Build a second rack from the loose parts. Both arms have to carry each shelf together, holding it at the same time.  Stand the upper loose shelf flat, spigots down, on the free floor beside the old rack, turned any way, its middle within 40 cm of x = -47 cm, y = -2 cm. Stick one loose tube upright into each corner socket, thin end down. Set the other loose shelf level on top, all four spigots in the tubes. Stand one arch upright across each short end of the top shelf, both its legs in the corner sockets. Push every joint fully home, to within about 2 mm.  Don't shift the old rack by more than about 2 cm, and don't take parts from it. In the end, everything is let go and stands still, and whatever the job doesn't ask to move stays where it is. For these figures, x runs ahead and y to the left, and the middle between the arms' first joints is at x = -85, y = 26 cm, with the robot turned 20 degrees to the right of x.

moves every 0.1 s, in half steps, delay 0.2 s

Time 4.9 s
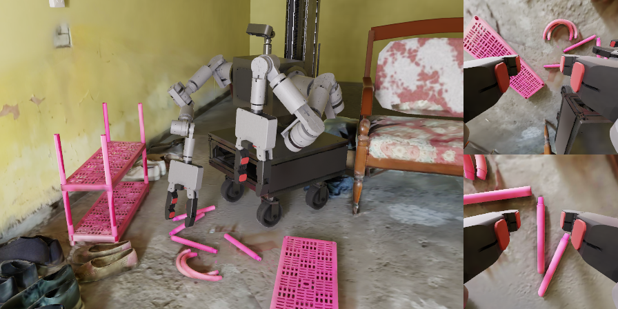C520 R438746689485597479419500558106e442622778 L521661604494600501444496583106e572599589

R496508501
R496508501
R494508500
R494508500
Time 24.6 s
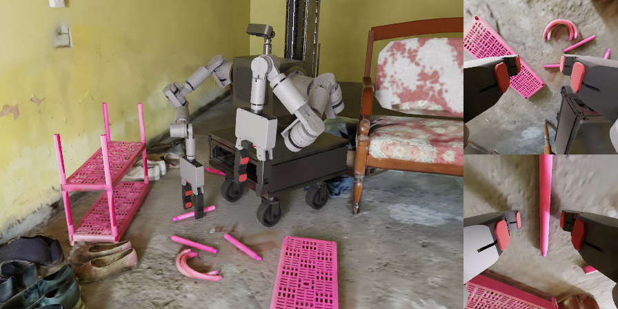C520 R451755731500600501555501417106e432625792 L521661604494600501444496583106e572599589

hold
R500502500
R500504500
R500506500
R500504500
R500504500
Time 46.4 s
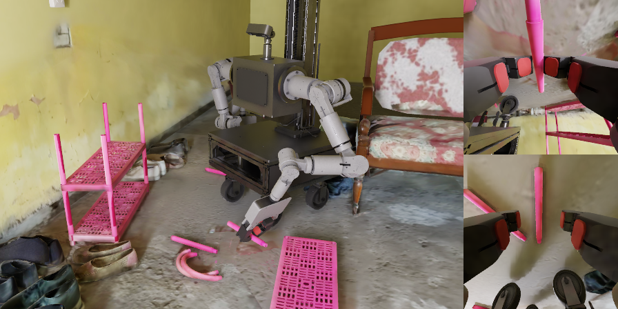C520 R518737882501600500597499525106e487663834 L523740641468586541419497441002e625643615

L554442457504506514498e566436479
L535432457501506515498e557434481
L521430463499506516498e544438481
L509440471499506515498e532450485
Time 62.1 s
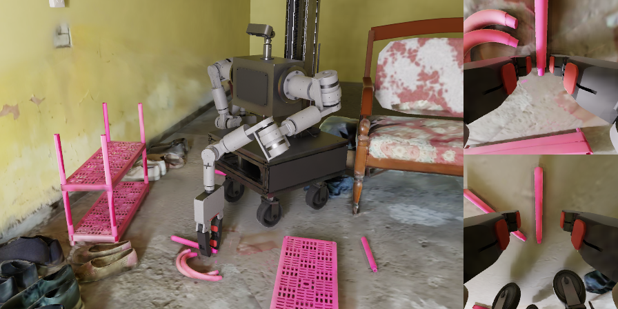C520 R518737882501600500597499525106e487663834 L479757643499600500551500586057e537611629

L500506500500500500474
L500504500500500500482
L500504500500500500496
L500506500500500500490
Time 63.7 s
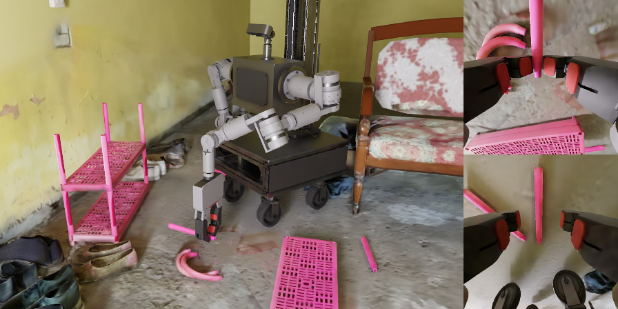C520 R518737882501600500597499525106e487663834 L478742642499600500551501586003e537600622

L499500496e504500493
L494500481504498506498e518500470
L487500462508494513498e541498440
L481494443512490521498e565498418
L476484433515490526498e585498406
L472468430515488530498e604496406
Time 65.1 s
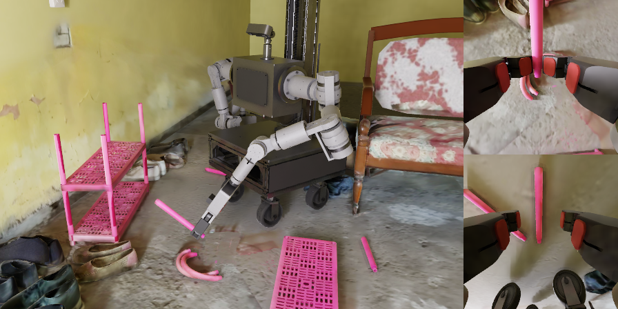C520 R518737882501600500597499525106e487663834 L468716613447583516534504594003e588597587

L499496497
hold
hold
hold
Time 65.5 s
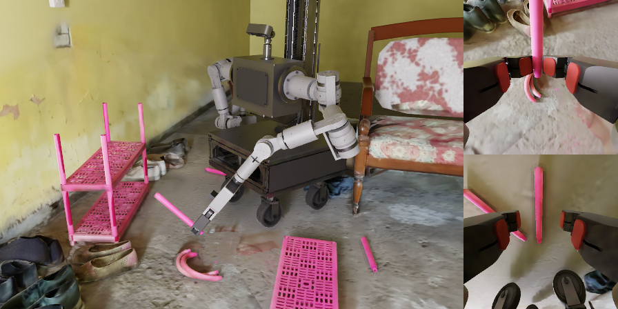C520 R518737882501600500597499525106e487663834 L467712611443581515533505594003e595596586

L503500497502498501498e506502500
L514506488510490503498e528508499
L530510472517476506498e557516500
L548516455525464508498e583520504
L570518433529456509498e606516509
L594512406528448511498e624508519
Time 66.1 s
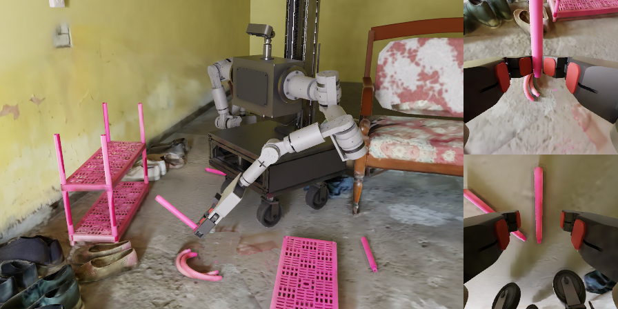C520 R518737882501600500597499525106e487663834 L471713607438577515521498598003e603598586

L620506383527442513498e637492530
L648496363523440512498e640470541
L672478346517436512498e634446552
L689454341511438512498e623422561
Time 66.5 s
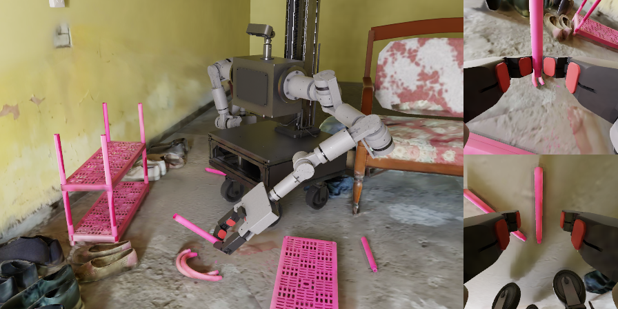C520 R518737882501600500597499525106e487663834 L492715586428569504485478596003e628597591

L701430342505442512498e604400568
L696404356496452511498e581384568
L682384374491460508498e554376568
L659370394487466506498e528374562
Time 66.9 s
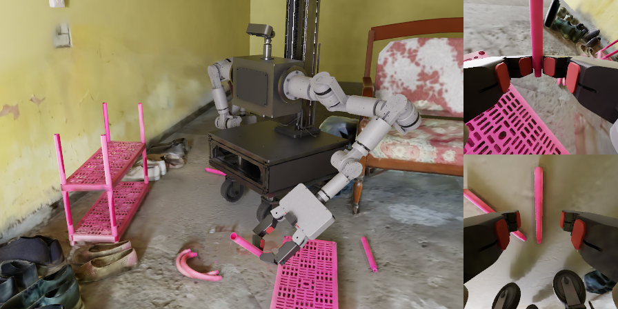C520 R518737882501600500597499525106e487663834 L531703554426562476448469580003e651581604

L626366417485474506498e507382555
L595374441488482505498e491396547
L566390458489490503498e483414539
L540418475491494501498e481438525
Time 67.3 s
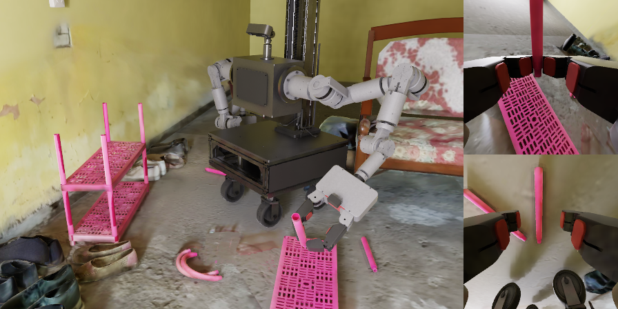C520 R518737882501600500597499525106e487663834 L561676534430556455433472569003e657557616

L519452487e487464515
L506482496e494486504
hold
hold
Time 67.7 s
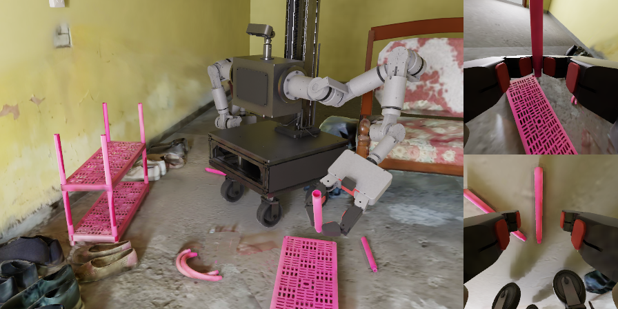C520 R518737882501600500597499525106e487663834 L569661529432552449430474567003e654545621

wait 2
L515524507503498499498e498506493
L553592526513494492498e494522473
L609678559526488483498e487544449
L669744608536484474498e484566434
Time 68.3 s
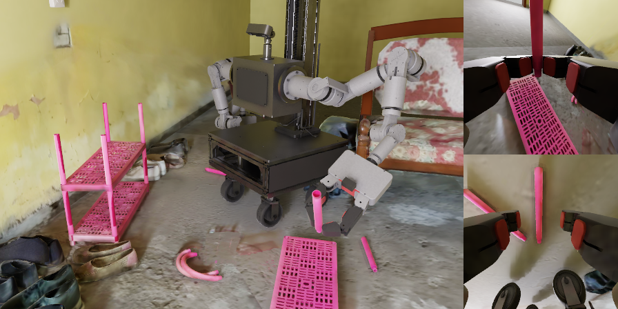C520 R518737882501600500597499525106e487663834 L571665530432554450430474566003e653546620

L616656578525490481498e490544459
L644662612529490476498e490556461
L731714689537488464498e489592450
L680656651528490471498e494568467
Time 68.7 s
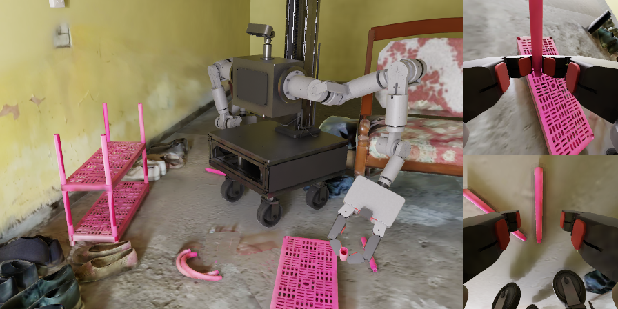C520 R518737882501600500597499525106e487663834 L598704547446573458420473554003e651557610

L685616668527494469498e499568479
L757620737535496457498e502596482
L695580683530496468498e501568490
L674536668524500470498e504560499
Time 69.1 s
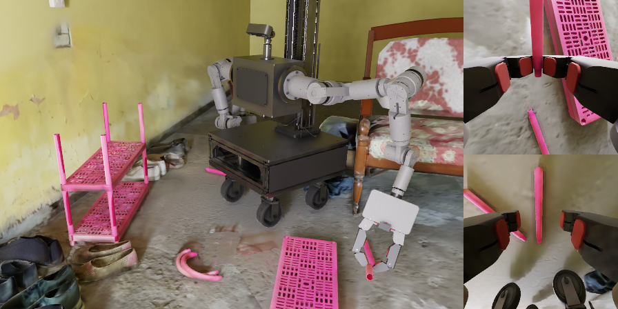C520 R518737882501600500597499525106e487663834 L641736584469591473412483544003e650572603

L703518697526504466498e509574505
L650508648521502473498e508548507
L602492599514502482498e508530507
L577490573510504489498e508528507
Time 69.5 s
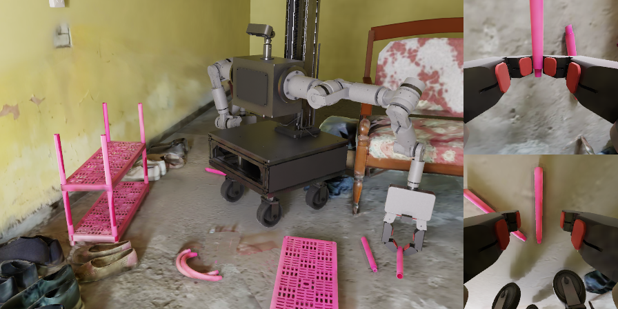C520 R518737882501600500597499525106e487663834 L683746625493600494409496542003e651587602

L550492548507502492498e505518504
L506498513
L494502494
hold
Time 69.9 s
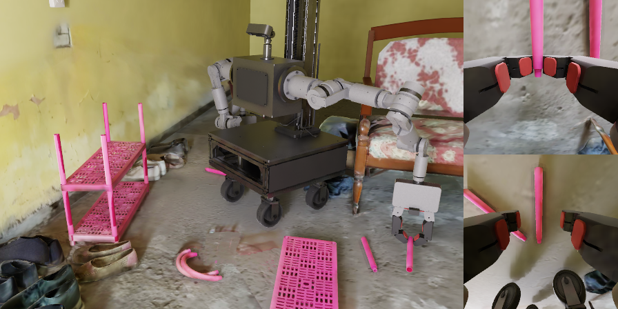C520 R518737882501600500597499525106e487663834 L695744636500600499410501543003e652591604

hold
L503524503e501522504
L503566503e502560513
L496576501e499566515
L494542500e499534508
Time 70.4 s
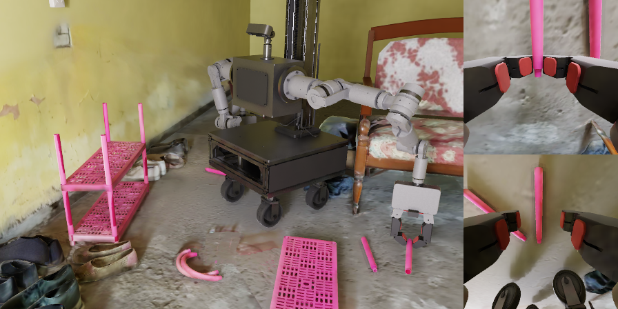C520 R518737882501600500597499525106e487663834 L695748636500600499410501544003e652594604

L498510499
hold
hold
hold
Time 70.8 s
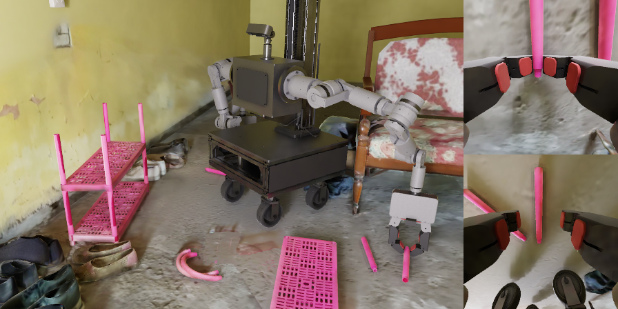C520 R518737882501600500597499525106e487663834 L693756636499600499410500544003e652601606

L500500500500500500540
L500500500500500500540
L500498500500500500540
L500498500500500500540
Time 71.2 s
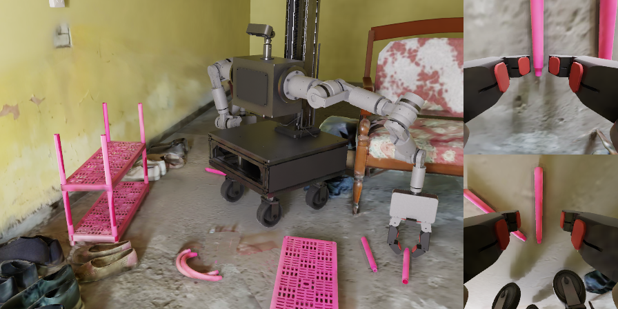C520 R518737882501600500597499525106e487663834 L694756635499600499410500543035e652601606

L500498500500500500540
L500498500500500500527
L500498500500500500512
hold
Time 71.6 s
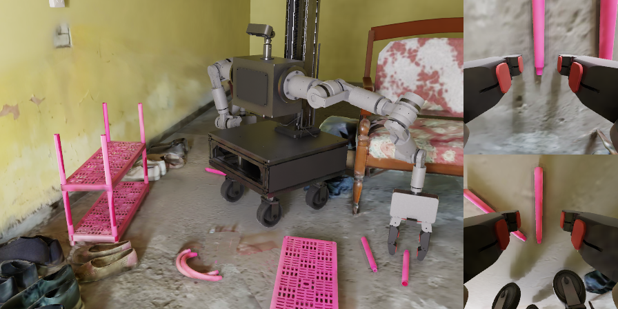C520 R518737882501600500597499525106e487663834 L694755635500600498410500544101e652600605

L500468500
L500436500
L503420499
L501416498
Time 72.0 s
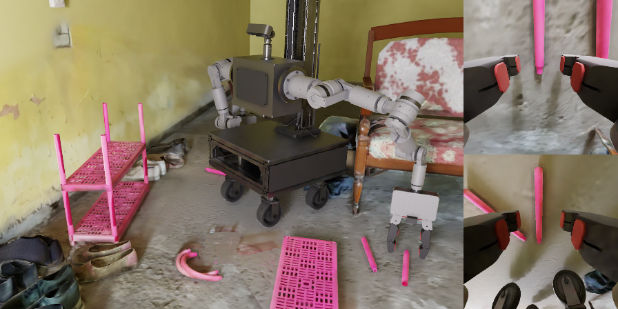C520 R518737882501600500597499525106e487663834 L694751635500600498410501543106e652597605

L501450498
L503486499
hold
hold
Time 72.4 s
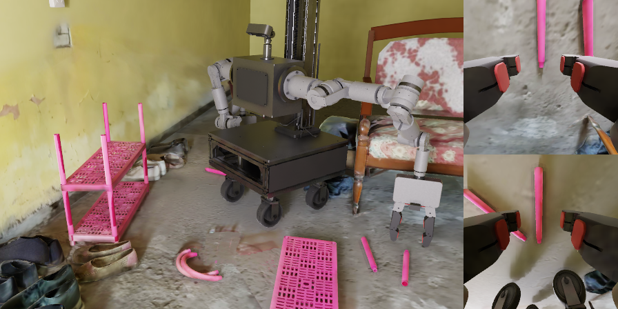C520 R518737882501600500597499525106e487663834 L695738635501600499410501543106e651586603

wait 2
L483504486499502504500e500498500
L438516450494512513500e497492497
L376526403484526524500e495484496
L318522356474538534500e497474497
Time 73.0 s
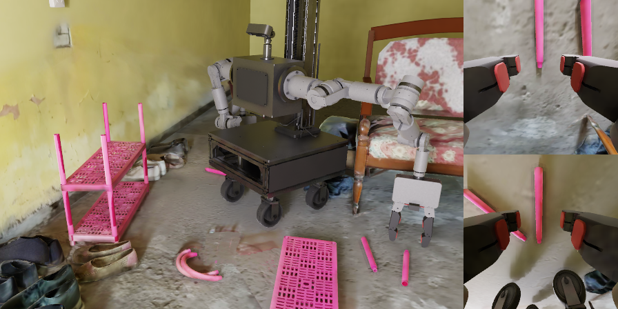C520 R518737882501600500597499525106e487663834 L692739634498600498411499545106e651585603

L272504321466546539500e498464499
L243472301457552541500e501460504
L230430294447556541500e507458511
L342446379467532525500e508478509
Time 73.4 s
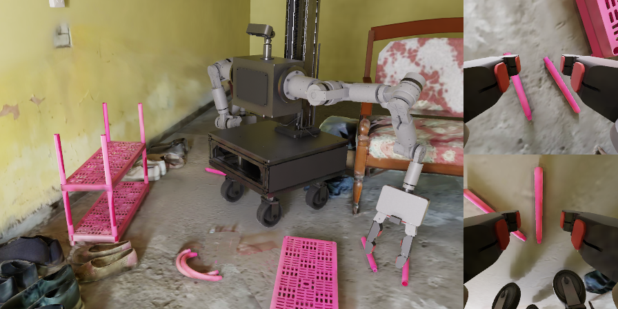C520 R518737882501600500597499525106e487663834 L652741602471594483429491570106e651580602

L346424385463532522500e511476512
L302376353445546526500e518468523
L354402392460532521500e513480517
L375390411461528517500e515482520
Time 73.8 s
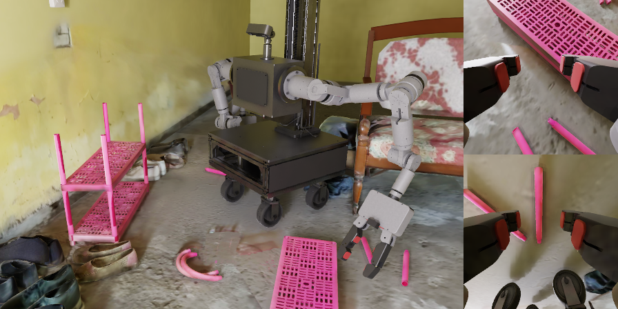C520 R518737882501600500597499525106e487663834 L612726572446578468455505589106e653574605

L357350397446536518500e522480528
L345316388436536521500e529484535
L387342421446526516500e526492531
L426380449461518510500e519496525
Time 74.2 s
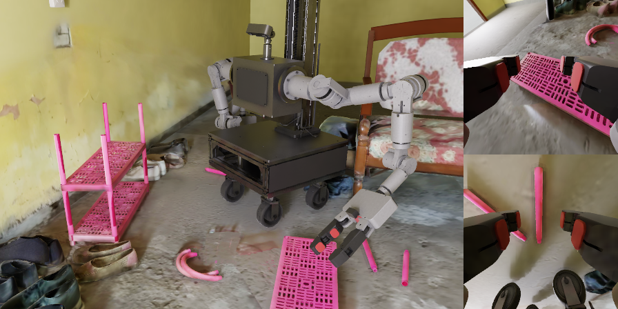C520 R518737882501600500597499525106e487663834 L580697549426554460475533591106e657570610

L459426472475510505500e512498514
L485472489491504501500e504498506
L499496497
hold
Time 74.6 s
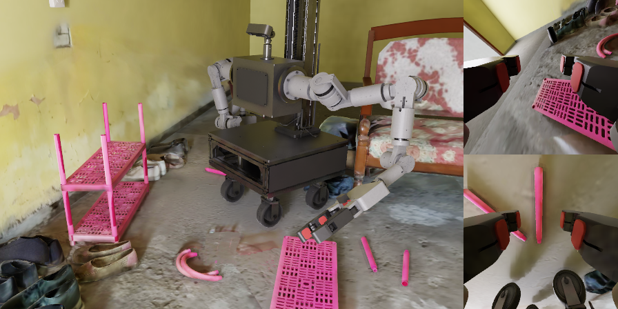C520 R518737882501600500597499525106e487663834 L567676539419539457482554583106e660569614

hold
hold
L491508508498504499500e497508495
L466532527494516494500e492524485
L435566557487532487500e484542472
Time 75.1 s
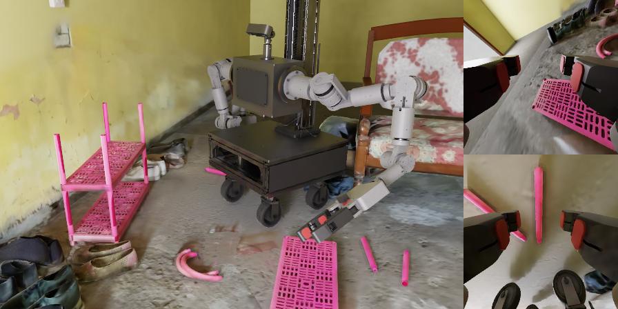C520 R518737882501600500597499525106e487663834 L567676540419540458483553583106e660570614

L404592587480548483500e472562457
L381612613473562481500e458576448
L368622634463574479500e439584442
L363628649452586480500e419586438
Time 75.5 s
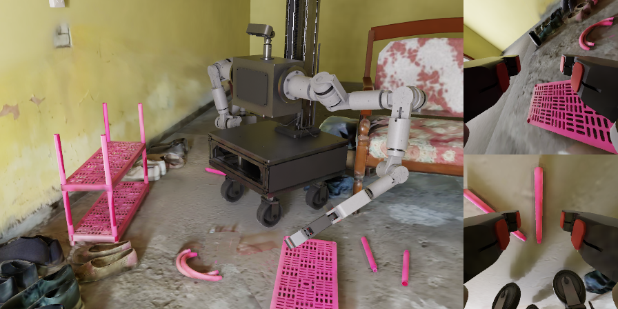C520 R518737882501600500597499525106e487663834 L552691553414544476511563577106e655579607

L366630652443596481500e398584439
L376628647433604485500e379576444
L382614615421608491500e361560448
L385598580417610498500e349544461
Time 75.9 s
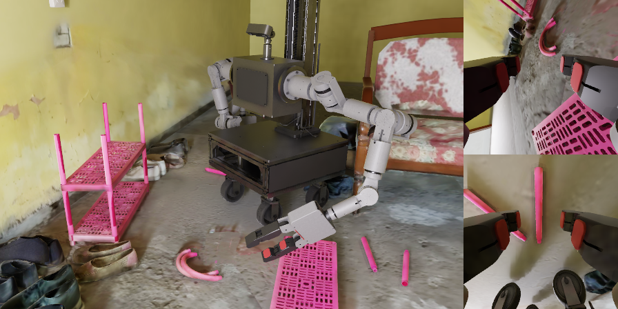C520 R518737882501600500597499525106e487663834 L525719584418556513557578525106e637596595

L391586544413610501500e344530474
L394568510410606504500e347512486
L389544479413598508500e356496497
L388520455420588507500e367486507
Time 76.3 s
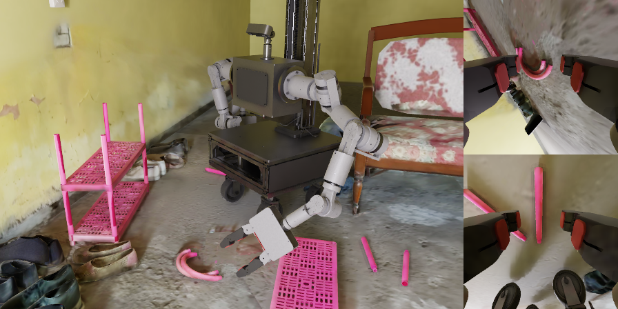C520 R518737882501600500597499525106e487663834 L503740598439572531541563435106e607605588

L390498445428576508500e386480513
L402484447439562507500e410478517
L423480458454546506500e436482515
L452486474472526503500e461488510
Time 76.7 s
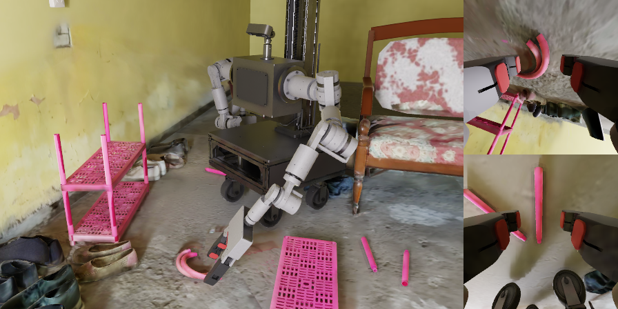C520 R518737882501600500597499525106e487663834 L481743590451585520487516402106e582603589

L482494490489510501500e484496505
L497498497
hold
hold
